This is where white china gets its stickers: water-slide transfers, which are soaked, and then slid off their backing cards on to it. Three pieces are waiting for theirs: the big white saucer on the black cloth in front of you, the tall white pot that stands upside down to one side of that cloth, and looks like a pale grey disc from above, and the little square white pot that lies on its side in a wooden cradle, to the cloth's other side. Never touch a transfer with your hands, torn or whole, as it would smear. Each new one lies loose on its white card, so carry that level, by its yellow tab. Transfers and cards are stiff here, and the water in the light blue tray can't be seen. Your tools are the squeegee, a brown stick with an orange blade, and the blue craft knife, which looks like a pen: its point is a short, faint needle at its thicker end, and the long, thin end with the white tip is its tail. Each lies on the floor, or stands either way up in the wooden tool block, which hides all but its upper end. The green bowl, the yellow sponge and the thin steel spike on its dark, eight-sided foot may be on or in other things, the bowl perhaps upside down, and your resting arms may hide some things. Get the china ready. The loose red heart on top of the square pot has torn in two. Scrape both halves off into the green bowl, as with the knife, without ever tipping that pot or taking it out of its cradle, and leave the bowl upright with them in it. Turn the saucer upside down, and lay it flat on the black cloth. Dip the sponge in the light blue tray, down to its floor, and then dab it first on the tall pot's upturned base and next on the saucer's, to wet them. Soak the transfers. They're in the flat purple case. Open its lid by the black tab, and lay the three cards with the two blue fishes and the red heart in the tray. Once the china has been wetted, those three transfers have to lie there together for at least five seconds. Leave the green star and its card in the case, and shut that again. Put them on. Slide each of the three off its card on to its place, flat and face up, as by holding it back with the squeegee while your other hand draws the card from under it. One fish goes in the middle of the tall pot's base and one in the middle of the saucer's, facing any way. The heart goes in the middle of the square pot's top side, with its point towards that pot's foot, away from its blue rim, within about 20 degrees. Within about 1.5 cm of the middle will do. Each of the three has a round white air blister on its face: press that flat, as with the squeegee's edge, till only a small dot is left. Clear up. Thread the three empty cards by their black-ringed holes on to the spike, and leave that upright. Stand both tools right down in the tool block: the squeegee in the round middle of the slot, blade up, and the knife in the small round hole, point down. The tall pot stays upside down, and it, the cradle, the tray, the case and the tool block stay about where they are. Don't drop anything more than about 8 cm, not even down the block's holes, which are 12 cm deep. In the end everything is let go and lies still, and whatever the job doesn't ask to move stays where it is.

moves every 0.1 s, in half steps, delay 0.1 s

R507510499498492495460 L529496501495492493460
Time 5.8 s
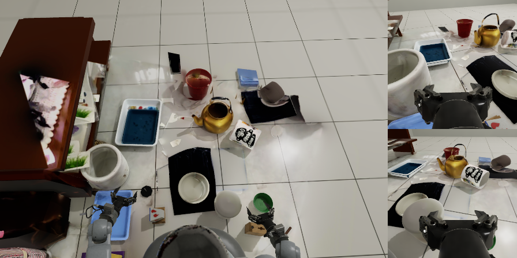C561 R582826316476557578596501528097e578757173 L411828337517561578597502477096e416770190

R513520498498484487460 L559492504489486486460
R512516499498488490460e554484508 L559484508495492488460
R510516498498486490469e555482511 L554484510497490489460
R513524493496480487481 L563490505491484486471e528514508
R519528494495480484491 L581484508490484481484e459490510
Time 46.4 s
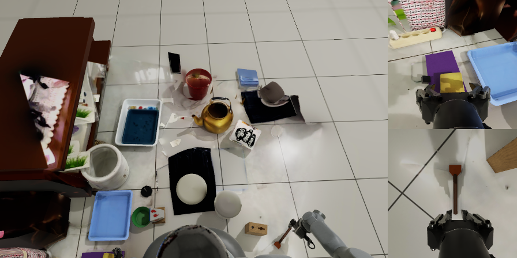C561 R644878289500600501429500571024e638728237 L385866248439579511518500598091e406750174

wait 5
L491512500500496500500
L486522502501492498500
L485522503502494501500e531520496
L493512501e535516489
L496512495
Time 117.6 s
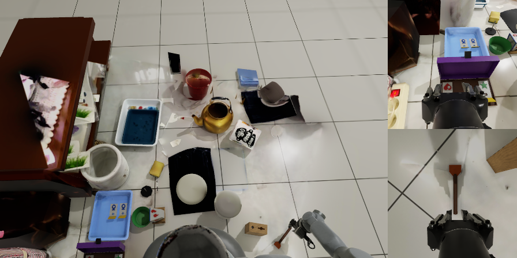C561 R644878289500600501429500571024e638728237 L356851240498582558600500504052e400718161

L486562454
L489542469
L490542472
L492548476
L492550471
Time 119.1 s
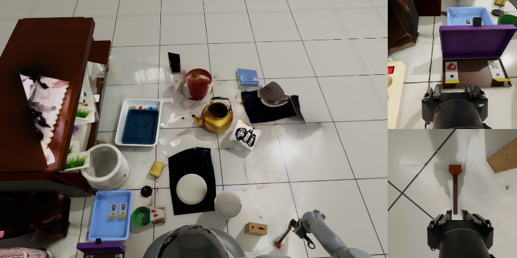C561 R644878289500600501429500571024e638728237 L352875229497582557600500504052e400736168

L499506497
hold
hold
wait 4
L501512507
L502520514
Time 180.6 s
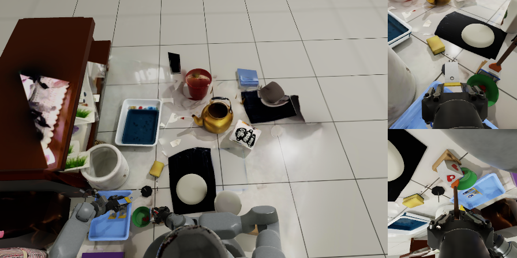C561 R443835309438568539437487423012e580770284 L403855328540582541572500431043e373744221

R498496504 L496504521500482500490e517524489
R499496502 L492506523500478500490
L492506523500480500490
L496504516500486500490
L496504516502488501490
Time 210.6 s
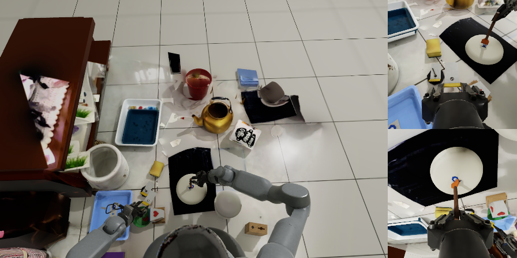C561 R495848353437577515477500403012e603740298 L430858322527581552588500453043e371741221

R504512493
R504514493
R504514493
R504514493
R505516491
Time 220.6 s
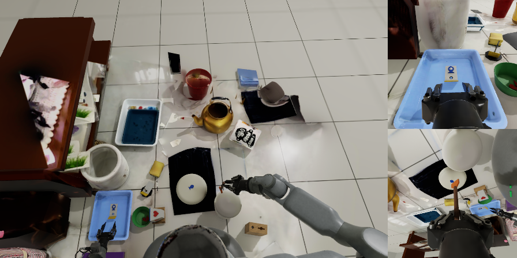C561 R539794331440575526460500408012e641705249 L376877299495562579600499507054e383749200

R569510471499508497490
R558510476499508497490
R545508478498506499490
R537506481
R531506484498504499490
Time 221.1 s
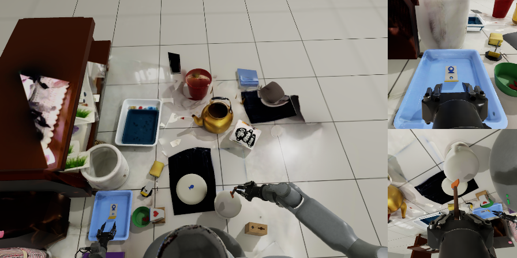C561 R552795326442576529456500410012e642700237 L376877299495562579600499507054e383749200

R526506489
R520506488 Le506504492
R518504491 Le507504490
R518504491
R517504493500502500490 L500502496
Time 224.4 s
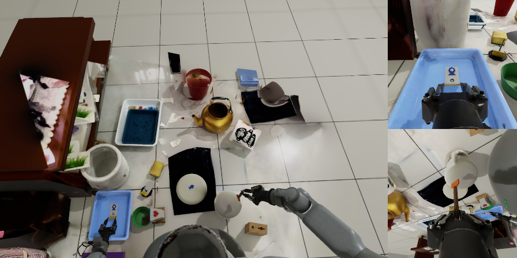C561 R559796323442576530454500411012e642697230 L376882306495561579600500506043e386755203

L498502499500500500491
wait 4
L501470498
L503440499
L506444505
L523446512501506498490
L531440505500508500490
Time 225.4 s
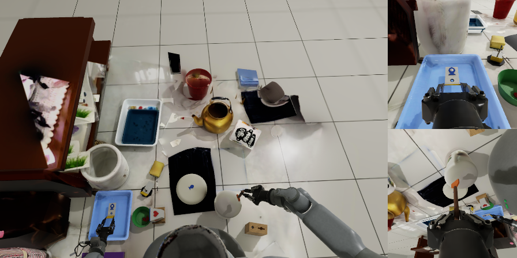C561 R559796323442576530454500411012e642697230 L377873305496562578600500506043e381747201

L533426510503508499490
L529452509
L535456507501506498490
L543448504500510500490
L552438509503512499490e479452496
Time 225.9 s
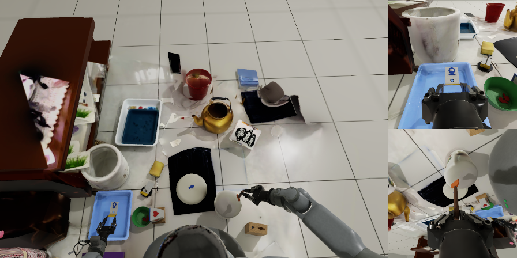C561 R559796323442576530454500411012e642697230 L384860306500562578600500499043e375736200

L537458508501508498490e490472493
L537460506501508498490
L544446507502510501490
L554438508502512501490
L539458507501510498490
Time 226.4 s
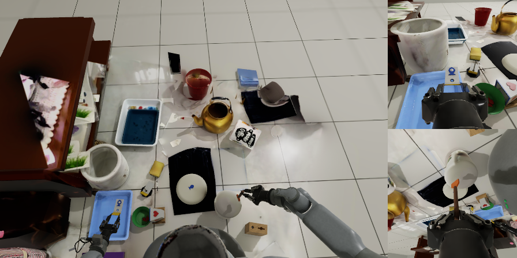C561 R559796323442576530454500411012e642697230 L394848306506562578600501491043e370725201

L542462506501510498490
L551456506500512500490
L565448509501514498490
L544464507501510498490
L547470504501510498490
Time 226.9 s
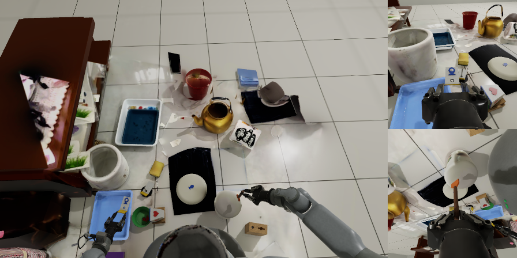C561 R559796323442576530454500411012e642697230 L404838307514562577598500482043e366717205

L558466505500514500490e495484506
L572460508501516498490e494482508
L548472507503510499490
L549478505503512499490
L563480504500516500490
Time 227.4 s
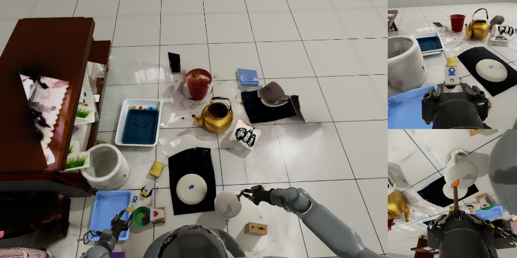C561 R559796323442576530454500411012e642697230 L417832308522562575596500472043e365714207

L578474507501518498490
L551478506501510498490
L552486504501510498490
L567488506501516498490
L580484506501518498490
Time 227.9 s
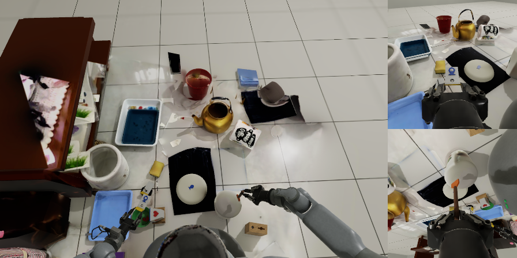C561 R559796323442576530454500411012e642697230 L432829309531562572592500460043e365716209

L551488506501512498490
L554488505501512498490
L565492505500514500490e514538487
L580488506502516496490e517548484
L551490506502510496490
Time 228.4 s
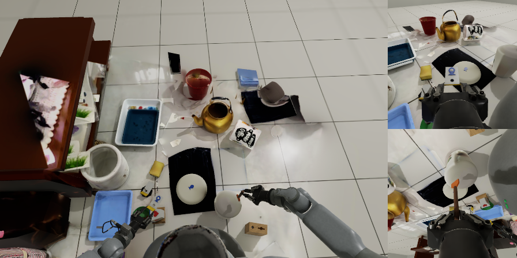C561 R559796323442576530454500411012e642697230 L448827309541562567586500448043e367724208

L548492507501512498490
L565492505500516500490
L578490507503518499490
L554490505503512499490
L549494505501510498490
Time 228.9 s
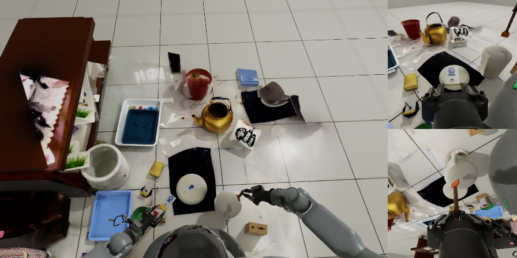C561 R559796323442576530454500411012e642697230 L461827310548562562579500439043e371733208

L565496505501514498490
L578494507501518498490
L549494505501512498490
L546496506501510498490
L562502503500514500490e528550510
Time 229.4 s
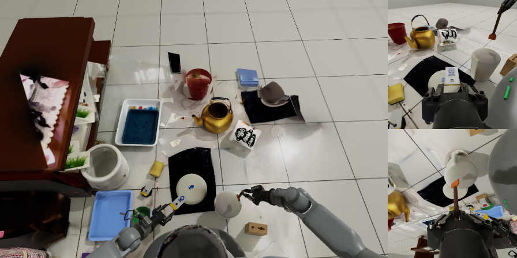C561 R559796323442576530454500411012e642697230 L476827311555562556571500429043e375743211

L576498506500518500490
L546498506500510500490
L544498507503510499490
L560504502500516500490
L574500505500518500490
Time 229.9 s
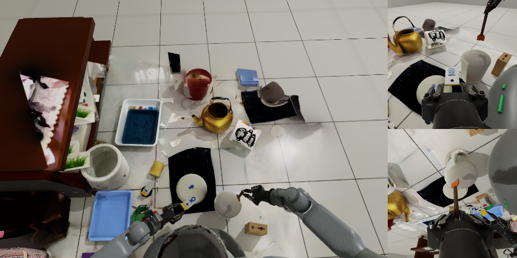C561 R559796323442576530454500411012e642697230 L492827312563562547561499421043e381754215

L545498508503510499490
L547500504501510498490
L560506502500514500490
L573500507500518500490
L545502505500512500490
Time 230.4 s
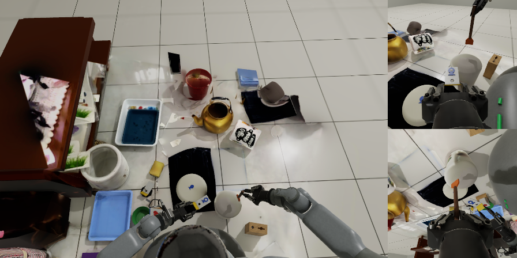C561 R559796323442576530454500411012e642697230 L507828312568562539550499413043e388763224

L545500508501510498490
L560506502500514500490
L574502505500518500490
L543504504500512500490
R480508494 L542506506502510501490
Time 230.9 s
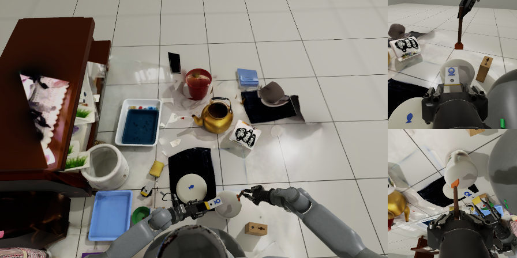C561 R559796323442576530454500411012e642697231 L521828314573561531540499408043e396770234

R463516490 L553512503501512503490
R453516482497500501490 L561504505501512498490
R464512486 L540506505500508500490
R468510488 L526510507e514504530
R472512490 L520510506500504500490e508502524
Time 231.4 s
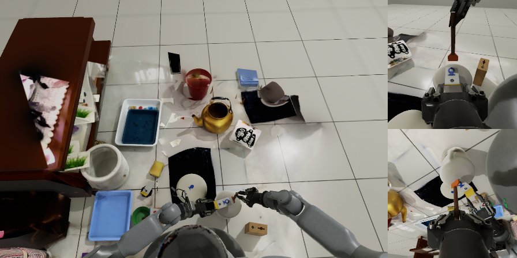C561 R551799321443576530453500412012e642699234 L532830314575562525532500405043e403774241

R472510490 L514510503
R480508492 L512508504
R481506493 L510506503
R483506493 L509506505
R483506493 L510506503
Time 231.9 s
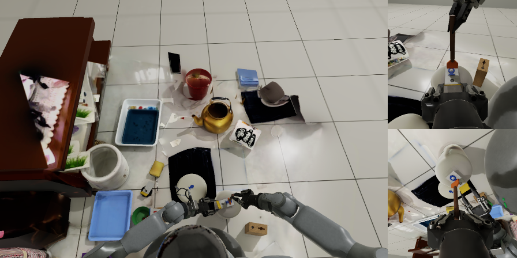C561 R546801319443576530453500412012e642700237 L535832315575562524531499405043e405775245

R485508494 L510504503500502500490e502498517
R487506495 L507502504e499496520
R491504495 L502500505
R496502498
hold
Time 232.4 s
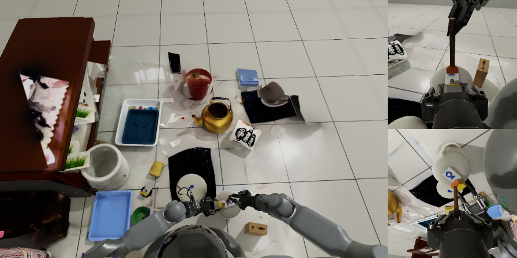C561 R544802318443576530453500412012e642701239 L537833315575562523530499405043e406775247

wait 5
R500506500 L498504499
R498512499 L498506499
R498512499 L497508496
R500512500 L497506496
R499514502 L499504497
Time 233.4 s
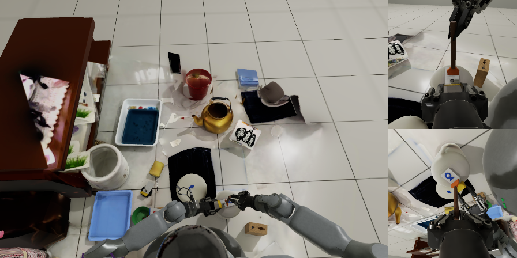C561 R544805318443576530453499412012e642701240 L537833315575562523530499405043e406775247

R499512502
R500510500
R502512501 Le493494510
R500510500 Le492492511
R500508500
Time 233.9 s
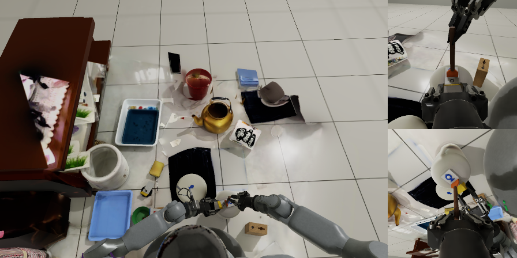C561 R544808318443576530453499412012e642702242 L537834315575562523530499405043e405775248

R499506502
R501508503
R499508502
R502508501
R500500500 L500500500
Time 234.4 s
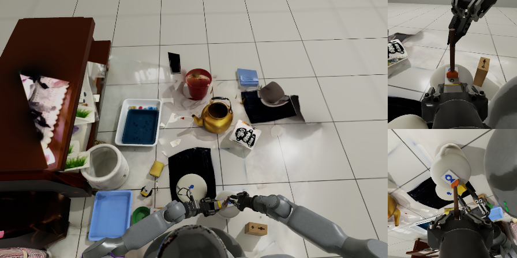C561 R543809318442576530453499412012e642703243 L536834315575562523530499405043e405774248

R500500500 L500500500
hold
hold
hold
L480500494
L461498489
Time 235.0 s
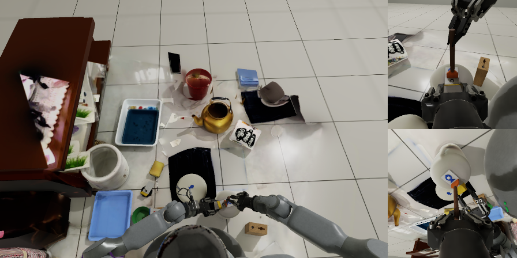C561 R543809318443576530453499412012e642703243 L535834315575562523530499405043e402773247

L447498484
L448498482
L447492481
L447486481
L442478490500494500490
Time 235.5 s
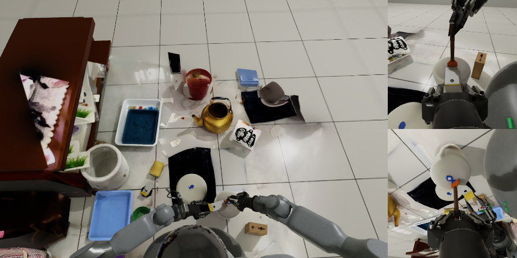C561 R543809318443576530453499412012e642703243 L521833311575562523530499405043e392766241

L437476499500488500490
L436474503500486500490
R497496501 L433482503500484500490
R494492499 L431488507502484501490
R490488497 L429492506501484503490
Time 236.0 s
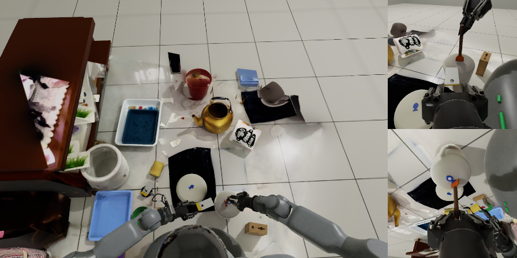C561 R543809318443577530453499412012e642703243 L504828312571562533543499409043e382757233

R492490498 L453494505500488500490
R497494501 L453496503500488500490
L439496504500484500490
L427498507499482502490
L451498504499488502490
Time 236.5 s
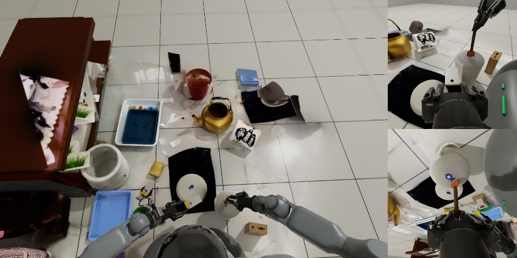C561 R542808318443576530453499412012e642703243 L488827314566562543555499416043e375747227

L451500504502490501490
L438500506500486500490
L424506508499482502490
L450502505501488503490
L450506501499488502490
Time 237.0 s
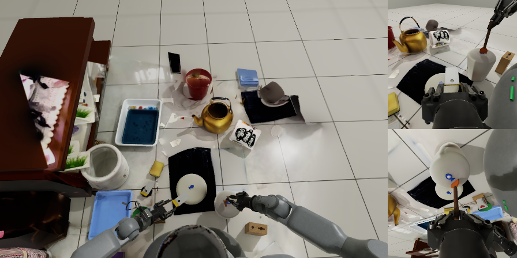C561 R542807318443576530453499412012e642703243 L474827316560562551564500423043e370737223

L438506506500484500490e490470481
L425512506499482502490e488466480
L446510504499488502490
L448520505499490502490
L440528507500486500490
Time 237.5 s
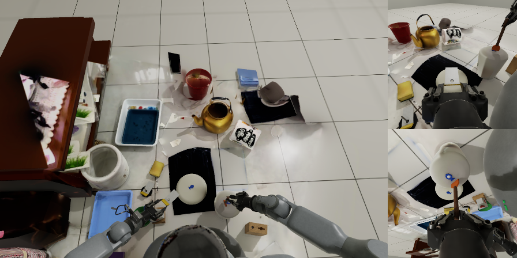C561 R542807318443576530453499412012e642703243 L461828318555560558573499432043e367731220

L425538506498482504490
L449526503498488504490
L456532502499490502490
L450544505500488500490
L438560502499486502490
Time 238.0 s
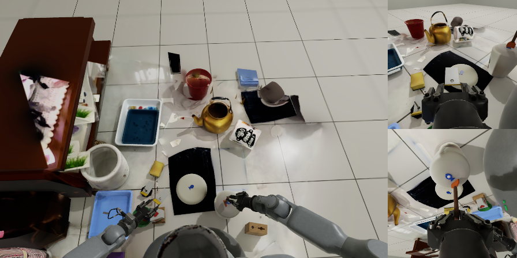C561 R542807318443576530453499412012e642703243 L447835320547560564581500441043e367731218

L457544500499492502490
L463546497498492504490
L461550502499490502490
L459554501497490501490
L463546501499492502490e517530484
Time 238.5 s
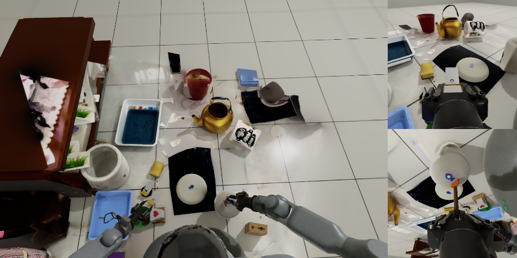C561 R542807318443576530453499412012e642703243 L437847321541561568586500448043e370736216

L479526501e511518488
L483522498
L482522500499498502490
L482526500499496502490
L488522498
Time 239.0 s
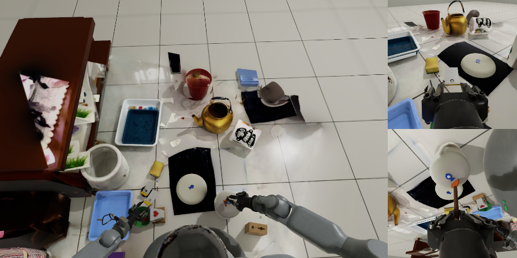C561 R542807318443576530453499412012e642703243 L433852321539561569587500451043e372740214

L488518498500498500490
L488516498
L490518497497498501490
L489516499
L492514498500498500490
